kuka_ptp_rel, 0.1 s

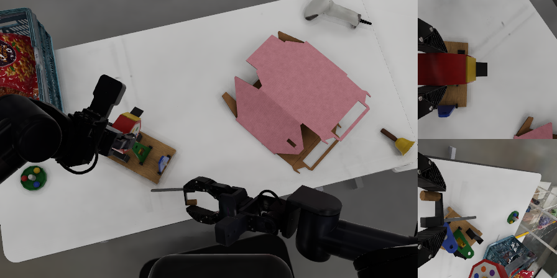R joints 5 -47 53 -119 21 14 11, 265 11 117, 43 72 -54, 85 -12 52, 52. L joints -82 49 -92 -104 108 58 32, 445 136 210, 25 -20 -95, -65 -76 -2, 44. Camera 140 -7 1170, 24 -6 -97, -25 -97 0

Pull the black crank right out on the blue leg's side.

R: PTP_REL {A1 -2.91, A2 2.04, A3 -0.22, A4 6.02, A5 -6.44, A6 -3.78, A7 6.69}
R: GRIP(40.0)
L: PTP_REL {A1 4.10, A2 6.41, A3 -0.42, A4 -3.80, A5 -9.60, A6 -9.39, A7 -6.06}
L: GRIP(30.0)
